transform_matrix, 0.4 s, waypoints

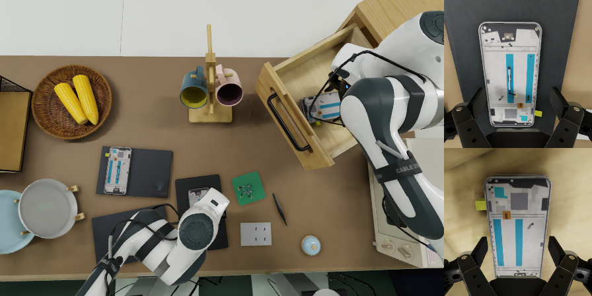R 690 -312 220, -1 0 -100, 99 16 -1, 88. L 379 62 30, 0 0 -100, 11 -99 0, 87. Camera 468 28 873, 16 -4 -99, -2 -100 3
right matrix: -0.165 0.986 -0.008 0.690 0.986 0.165 0.004 -0.312 0.005 -0.007 -1.000 0.220; gripper: 0.088
left matrix: 0.994 0.113 -0.003 0.379 0.113 -0.994 -0.003 0.062 -0.003 0.002 -1.000 0.030; gripper: 0.087

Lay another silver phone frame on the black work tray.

right gripper: 0.087
left matrix: 0.995 0.103 -0.003 0.379 0.103 -0.995 -0.004 0.072 -0.003 0.003 -1.000 0.033
